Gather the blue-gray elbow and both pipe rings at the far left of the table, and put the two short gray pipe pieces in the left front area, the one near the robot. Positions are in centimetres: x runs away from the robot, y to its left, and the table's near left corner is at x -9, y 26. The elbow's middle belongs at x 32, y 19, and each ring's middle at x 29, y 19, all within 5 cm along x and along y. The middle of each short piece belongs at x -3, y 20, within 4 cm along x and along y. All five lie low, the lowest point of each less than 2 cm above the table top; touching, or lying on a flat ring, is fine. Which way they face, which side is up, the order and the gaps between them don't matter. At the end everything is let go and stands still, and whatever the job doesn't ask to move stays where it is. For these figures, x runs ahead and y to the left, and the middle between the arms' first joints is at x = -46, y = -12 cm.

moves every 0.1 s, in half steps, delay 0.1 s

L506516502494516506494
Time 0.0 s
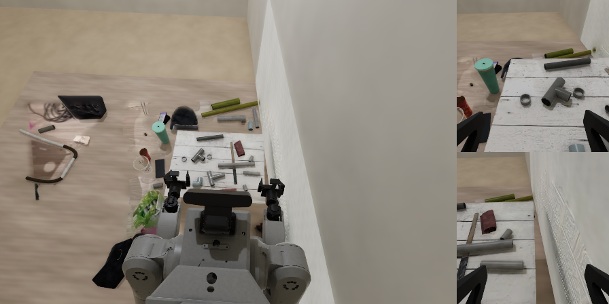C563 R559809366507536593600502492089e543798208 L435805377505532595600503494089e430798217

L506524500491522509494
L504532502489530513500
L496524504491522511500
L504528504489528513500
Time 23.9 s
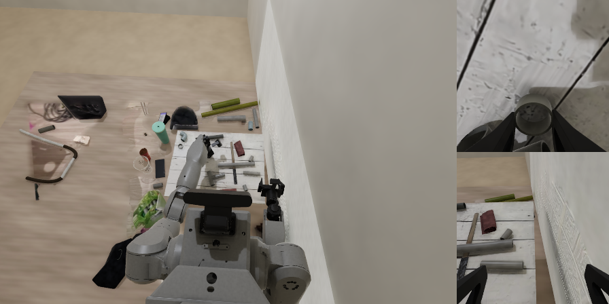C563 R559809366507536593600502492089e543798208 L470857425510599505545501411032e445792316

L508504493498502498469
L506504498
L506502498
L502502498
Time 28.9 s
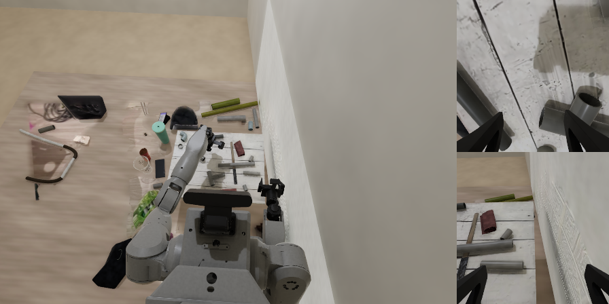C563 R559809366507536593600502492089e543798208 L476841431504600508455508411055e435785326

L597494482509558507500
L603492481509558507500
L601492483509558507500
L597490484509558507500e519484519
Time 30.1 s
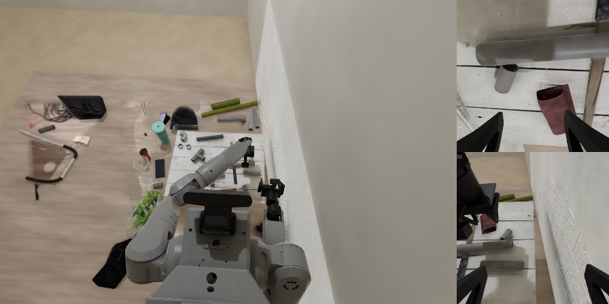C563 R559809366507536593600502492089e543798208 L535843416506598518401503515055e451777334

L539512513506534506500
L507502522506516504500
L491498517
L490500507
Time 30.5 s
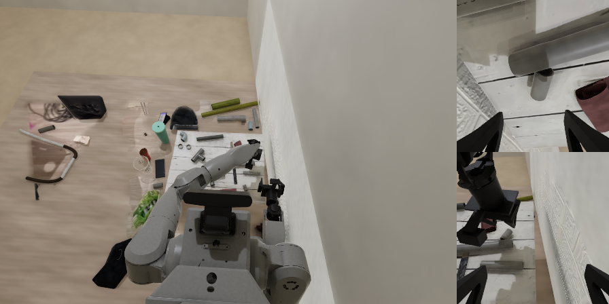C563 R559809366507536593600502492089e543798208 L542844417508598519405502530055e454772338

L494502502
L496502502
L494502502
L496500502
hold
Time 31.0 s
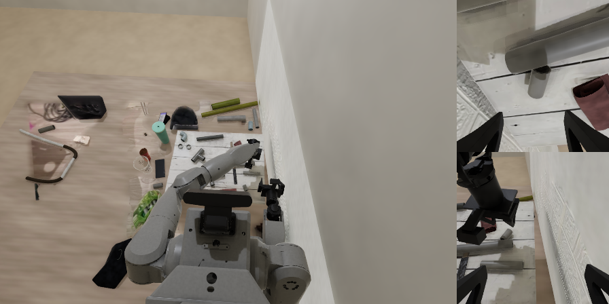C563 R559809366507536593600502492089e543798208 L541844418508598520405501530055e454772338

hold
hold
hold
L498518498
L496534498500496500500
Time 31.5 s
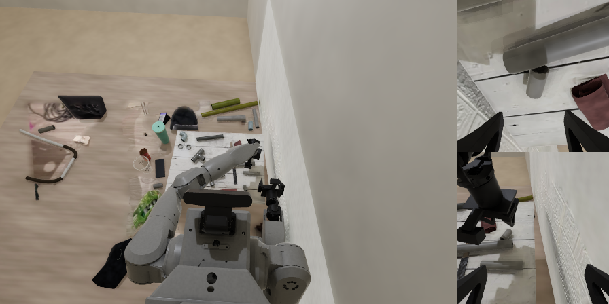C563 R559809366507536593600502492089e543798208 L541844418507598520405501530055e454772338

L498544498
L500542500e513484513
L510536497e515478515
L510524503
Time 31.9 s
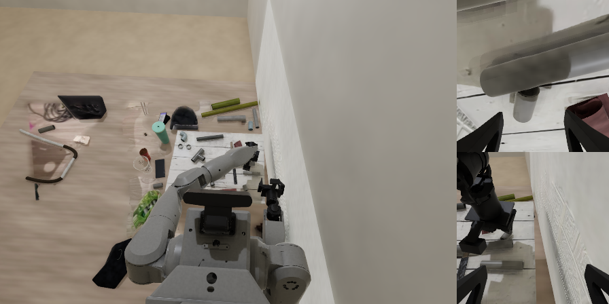C563 R559809366507536593600502492089e543798208 L539856416506598519404500529055e455771339

L507506516
L507510510
L508512501
L508510499e513484511
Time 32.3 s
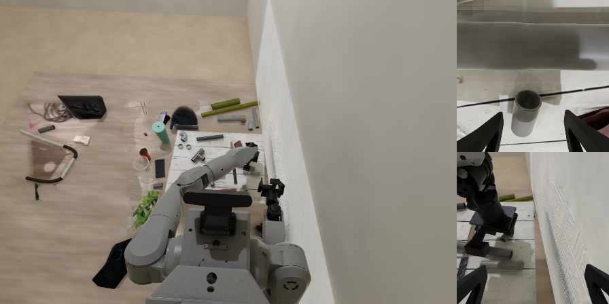C563 R559809366507536593600502492089e543798208 L539858419506598520404500528055e458769340

L508502501500500500460e507484512
L506492506500500500460
L508492505500500498460
L508496499500500498478
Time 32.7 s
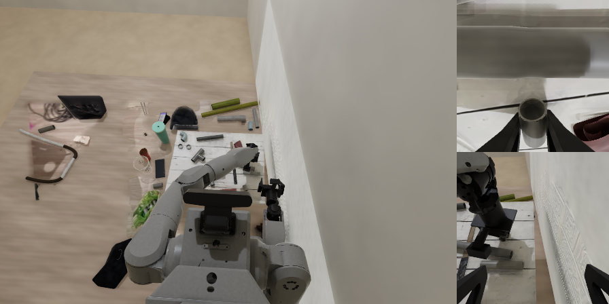C563 R559809366507536593600502492089e543798208 L539858419505598520404499528022e459768341

L506498498500500498479
L506498498500500500479
hold
L504500500
L504500500
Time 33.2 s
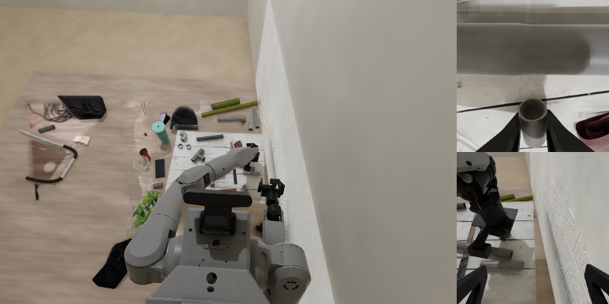C563 R559809366507536593600502492089e543798208 L540858419505598520404500528022e459768341

hold
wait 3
L501496508
L503492516
L503472518
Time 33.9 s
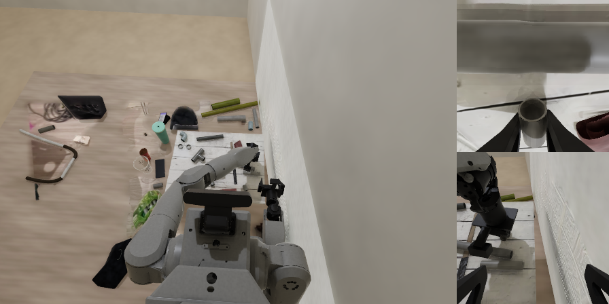C563 R559809366507536593600502492089e543798208 L540858420505598520404500528022e459767341

L503454512
L492432505500492498490e454482525
L478416505500480498490e440482526
L427424495502466500490
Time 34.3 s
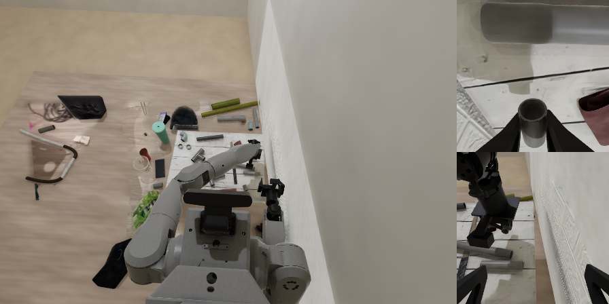C563 R559809366507536593600502492089e543798208 L541846419506598518403501523022e454766343

L388444477502454502490
L362478451500450502490e354542472
L388510449496464502490e392538469
L386520441496464500490e393540459
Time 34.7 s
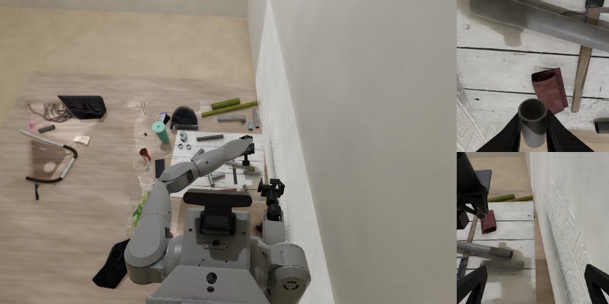C563 R559809366507536593600502492089e543798208 L523836417500598522400501495022e436768343

L423514461498474500490
L415508456498470500490
L386506447498456500490
L369500435500450498490
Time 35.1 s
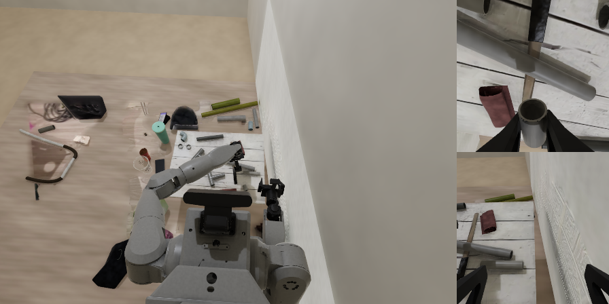C563 R559809366507536593600502492089e543798208 L508835408496598521404503471022e419773336

L345518432498448504490
L343522428496448504490
L353516428496448502490
L359510429498450500490
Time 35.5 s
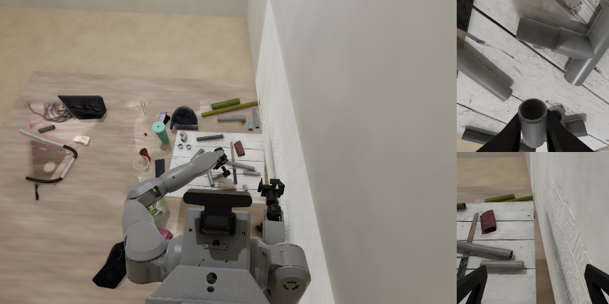C563 R559809366507536593600502492089e543798208 L479837396488598517422501438022e397775324

L359508433498450502490e387478435
L357510431498450502490e389468435
L353508432498448502490
L351506432498446502490
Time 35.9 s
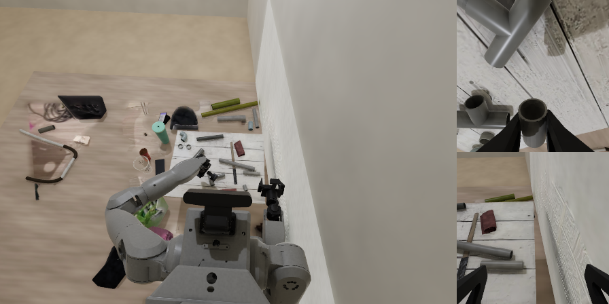C563 R559809366507536593600502492089e543798208 L454837385484598511448502414022e378772312

L349510426496446502490
L357520423496450502490
L361526427498452504490
L390550437496456504490
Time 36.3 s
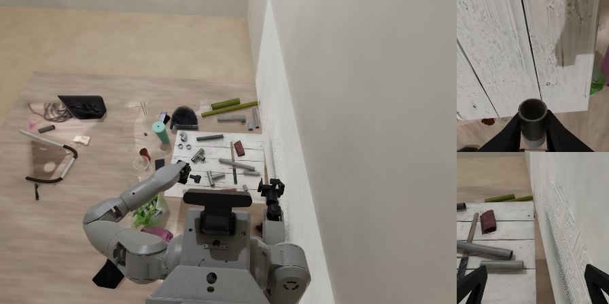C563 R559809366507536593600502492089e543798208 L427838373482598504484501401022e363766297

L414568448496462502490
L458576467498472500490
L484578475496480500490
L501560486496490500490
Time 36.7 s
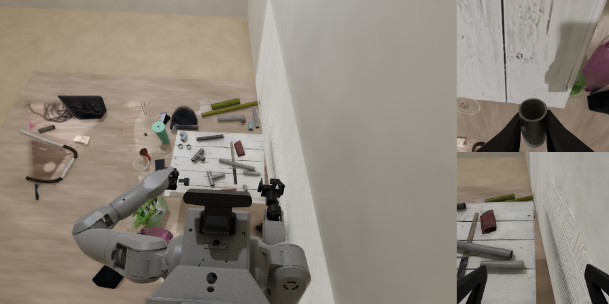C563 R559809366507536593600502492089e543798208 L415851367480598499505500400022e359766289

L508544493
L504526496e521530481
L500516498e518530477
L499516490500500500529
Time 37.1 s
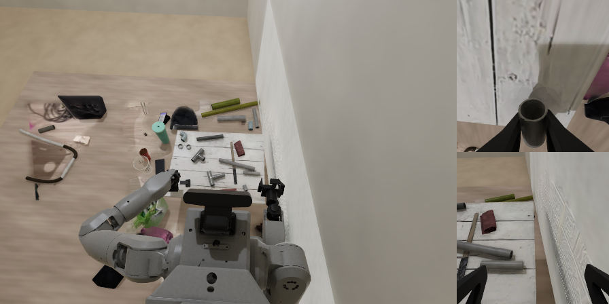C563 R559809366507536593600502492089e543798208 L415855370480598501507502400022e362771287

L507514482496502500529
L501508488498502500525
L500502496500500500506
hold
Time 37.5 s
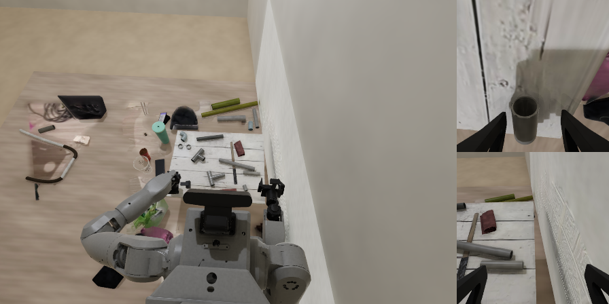C563 R559809366507536593600502492089e543798208 L416857367480598499507500400049e363773285

hold
L500502496
hold
hold
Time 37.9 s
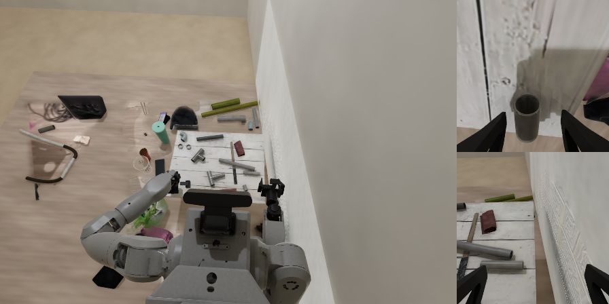C563 R559809366507536593600502492089e543797207 L416857367480598499507500400049e363772285

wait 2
R500476494504500500500 L500476502
R499454488508500499500 L498450500
R499422482514500499500 L520424503500510498500
R498408476518500499500e516484469 L535414510500518500500e489480519
R496392470520500499500e520482465 L581428517502532498500e516504535
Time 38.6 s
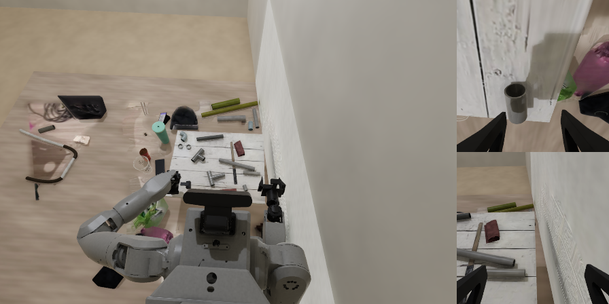C563 R558796363506528596600503493089e543796204 L419846364480598497501497400049e362771287

R498384468520500497500 L621452516502540494500
R498394470520500499500 L651480504497546490500
R498408476518500499500 L653488508497544490500
R501434482512500499500 L647490512499544492500
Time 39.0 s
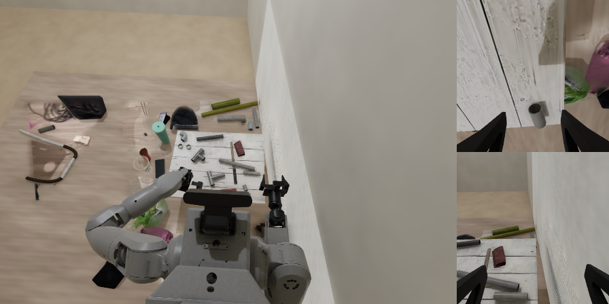C563 R558774358506514599600502494089e545793199 L443841365483599501472497404049e370774296

R501452486508500499500 L645488516500544494500
R501474492e516496493 L645488516500544494500e577518579
R500494496e516496495 L645488516499542492500e580510583
L647488516499544492500
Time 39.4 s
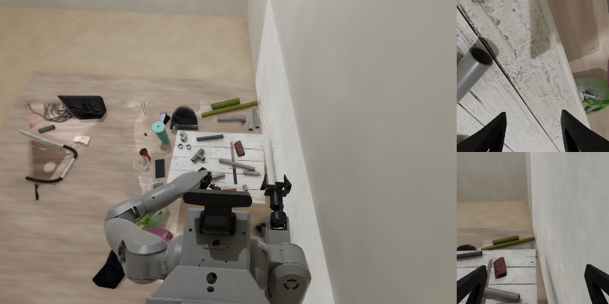C563 R558769356507511599600502493089e545793198 L470842364487599503444495418049e385780307

L648486520500544494500
L653486514499544492500
L651490510499544492500e601496571
L647494506498544494500e599488572
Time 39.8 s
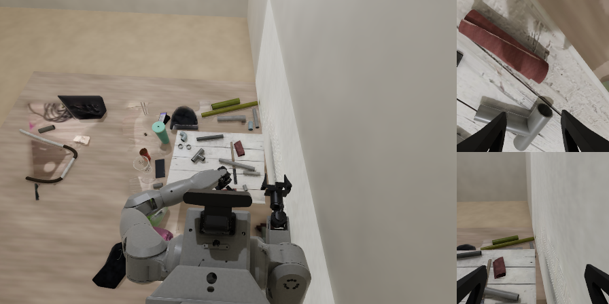C563 R558769356507511599600502493089e547792198 L498841365493600505421497438049e403782319

L643488515498544494500
L630488521502538494500
L619492512499532492500
L578512501498526496500e560484534
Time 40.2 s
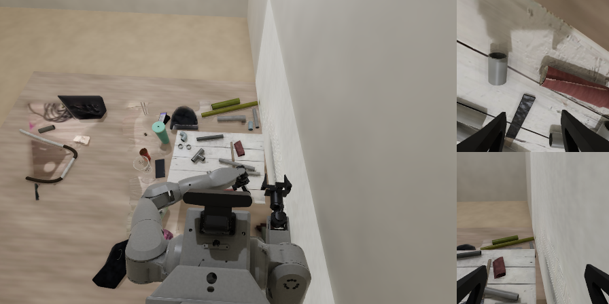C563 R558769356507511599600502493089e547792198 L523840368497600505407500462049e419781328

L548526503498520498500e536484528
L512520505500510502500
L503498514
L503490510
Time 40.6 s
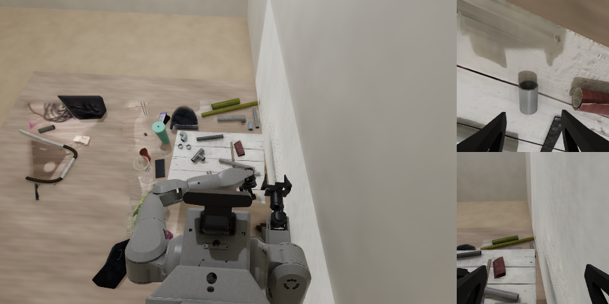C563 R558769356507511599600502493089e547792198 L528846366498600503405499470049e426780331

L503492508
L500496506
L500496504
L500496504
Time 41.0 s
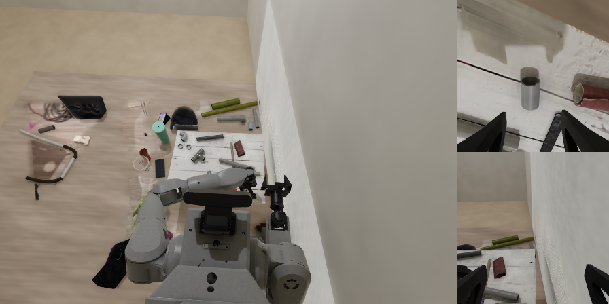C563 R558769356507511599600502493089e547792198 L528845367498600504405499470049e426780331

hold
hold
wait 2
L502530500
L504562500
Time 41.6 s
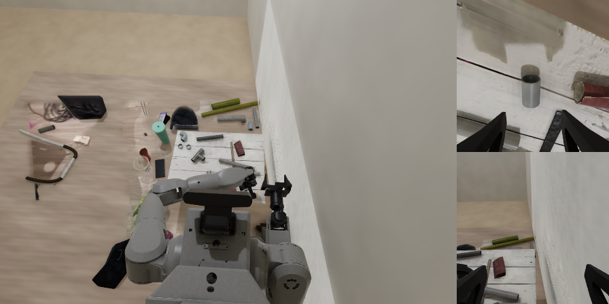C563 R558769356507511599600502493089e547792198 L529845368499600505405501470049e427780331

L500570500
L499564488
L501542488
L504522494
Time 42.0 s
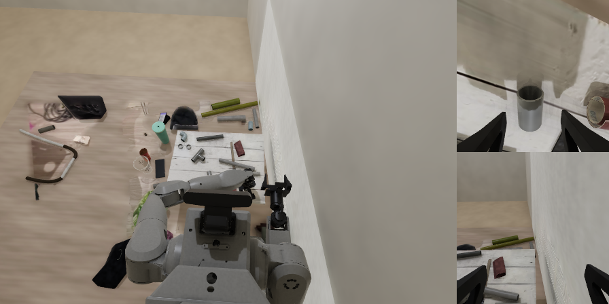C563 R558769356507511599600502493089e547792198 L528857368498600505405499470049e428782330

L504508498500500500460
L504504498500500500460
L502502498500500500465
L500502498500500500478
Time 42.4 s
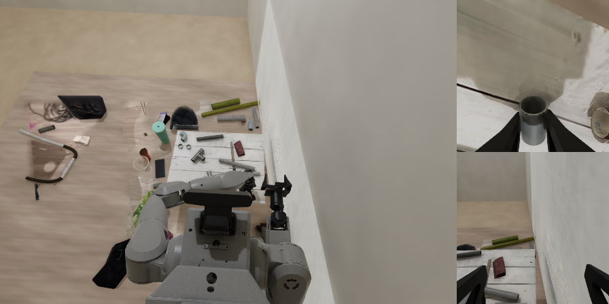C563 R558769356507511599600502493089e547792198 L528858368498600505405500470023e429782329

L500502498500500500478
L500502498500500500478
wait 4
L500486500
L500470500
L498442500500494498490
L492424503500488500490
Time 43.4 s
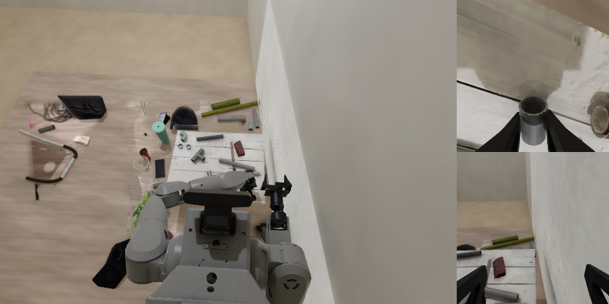C563 R558769356507511599600502493089e547792198 L530853366499600504405500469023e427782329

L451422511500474500490
L417426518500462500490
L373458514500456502490e385474496
L351486514500454502490e373472484
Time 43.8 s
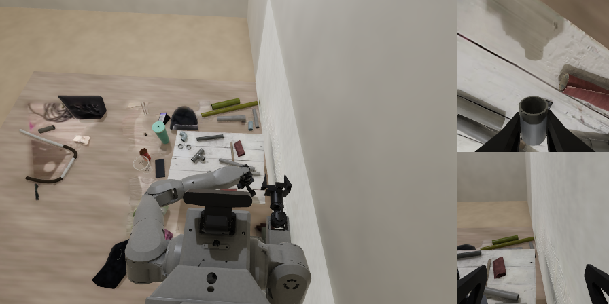C563 R558769356507511599600502493089e547792198 L518838369499600505414502448023e416779329

L338500511498452502490e368474469
L334502513498448502490e369476457
L332502511498446502490e372474448
L328504507498446502490e376470442
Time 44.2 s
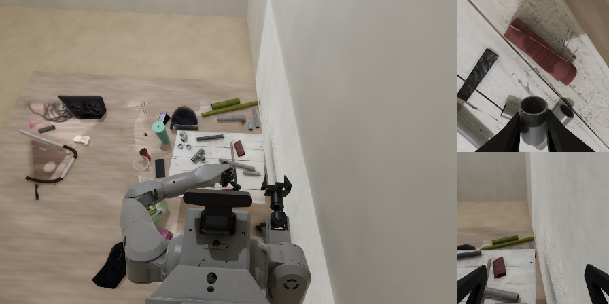C563 R558769356507511599600502493089e547792198 L491837372497600504434501425023e395774324

L328504505498446502490e381468436
L326506506498446502490e387466429
L328506505498446502490e395466427
L330506505498448502490e405466424
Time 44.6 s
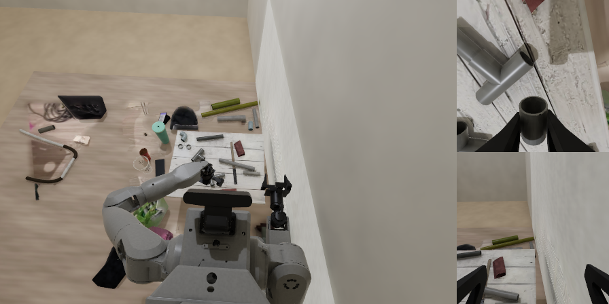C563 R558769356507511599600502493089e547792198 L463837375497600503463501407023e376769313

L340512501496450502490
L351520496496454502490
L381534494496460502490
L403548490496466502490
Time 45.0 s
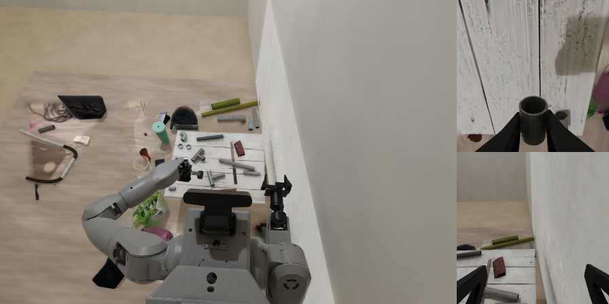C563 R558769356507511599600502493089e547792198 L434839377496600502495502400023e363765301

L441560486496472500490e499524456
L467564484496478500490e513538461
L493564484496486500490
L507558484496492498490
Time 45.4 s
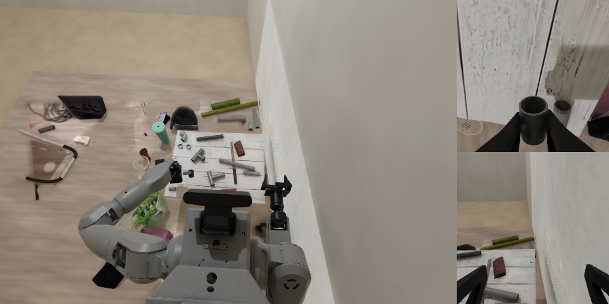C563 R558769356507511599600502493089e547792198 L425850377495600500511501401023e362768295

L507542489
L504530494
L502518500
L502514500e513520487
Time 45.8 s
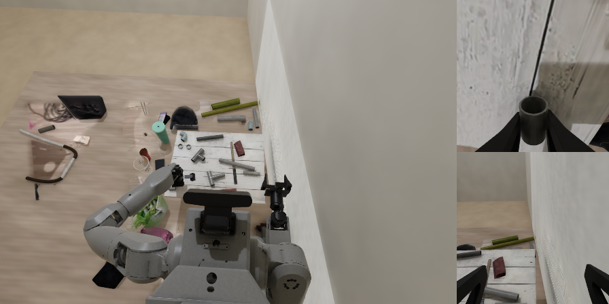C563 R558769356507511599600502493089e547792198 L426856375495600499513500401023e365772293

L502508498500500498520e511518489
L504506494498500500520
L505506490496500500517
L504502496
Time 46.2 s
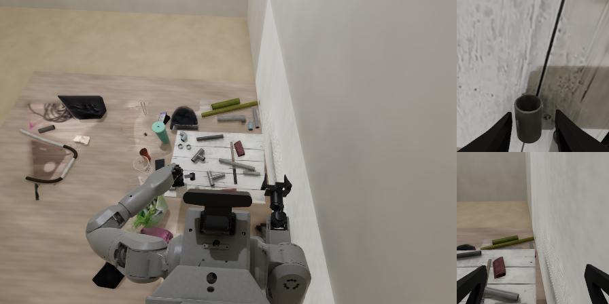C563 R558769356507511599600502493089e547792198 L426858375495600499512500401041e366773292

hold
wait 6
L500474500
L502448500
L504418504
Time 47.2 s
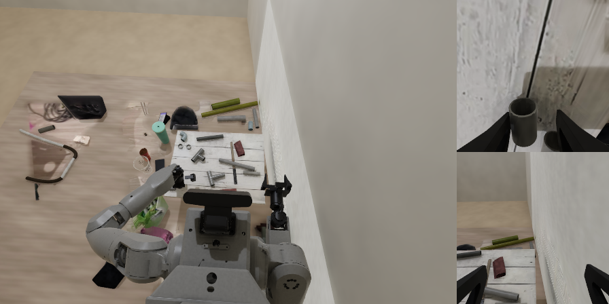C563 R558769356507511599600502493089e547792198 L428855373496600497513498401041e365772292

L497398512
L495406514e478476501
L495422512e486484499
L498462504
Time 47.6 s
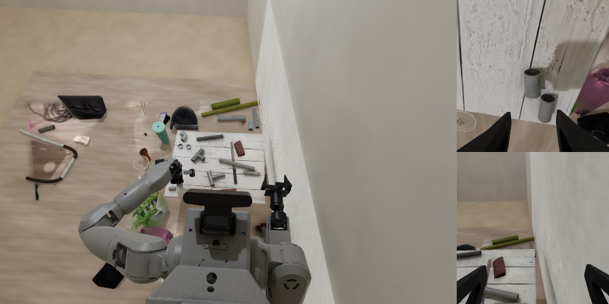C563 R558769356507511599600502493089e547792198 L427835378496600501514501401041e362767294

L503498486
L499506490
L498502498
hold
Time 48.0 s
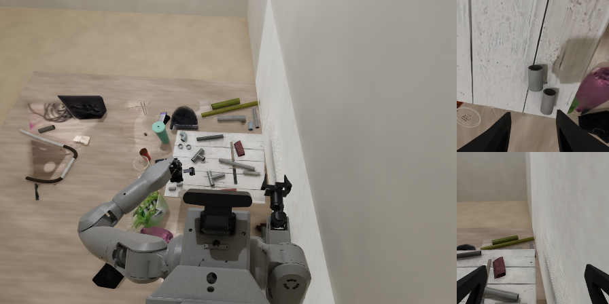C563 R558769356507511599600502493089e547792198 L428835375496600499513500401041e361767294

hold
L519500513500504496515
L540502523500506494515
L571504539499510492509
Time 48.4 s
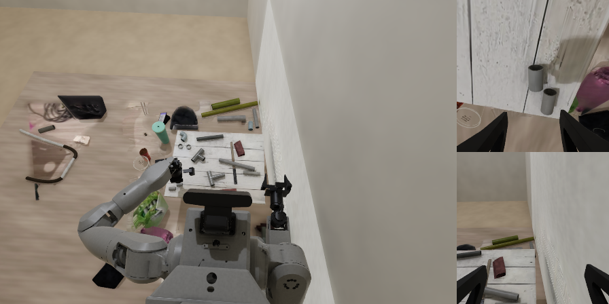C563 R558769356507511599600502493089e547792198 L429836377496600498512499401054e364769296

L594500554501514488500
L615498567501518486500
L623500570501520484500
L625498576501520484500
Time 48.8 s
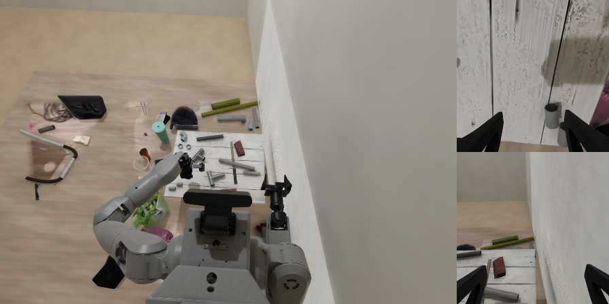C563 R558769356507511599600502493089e547792198 L448837387505600497500497400055e377775306

L629500574501520484500
L631500573501520484500
L631498571501520484500
L631498571501520484500
